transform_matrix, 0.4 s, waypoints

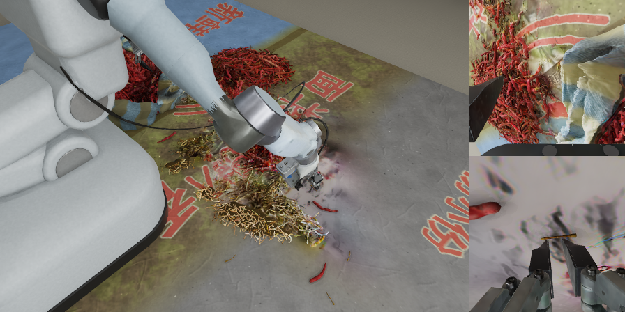R 428 -494 12, 37 -11 -92, 28 96 0, 14. L 379 218 202, 39 -43 -81, -65 49 -58, 101. Camera -344 -845 990, 51 48 -72, 69 -73 0
right matrix: -0.887 0.282 0.366 0.428 0.259 0.959 -0.111 -0.494 -0.382 -0.004 -0.924 0.012; gripper: 0.014
left matrix: -0.651 -0.651 0.391 0.379 -0.754 0.495 -0.432 0.218 0.088 -0.576 -0.813 0.202; gripper: 0.101

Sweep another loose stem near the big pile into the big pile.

right matrix: -0.891 0.281 0.357 0.435 0.260 0.960 -0.107 -0.495 -0.373 -0.003 -0.928 0.012
left matrix: -0.650 -0.651 0.392 0.379 -0.755 0.494 -0.431 0.218 0.087 -0.576 -0.813 0.202
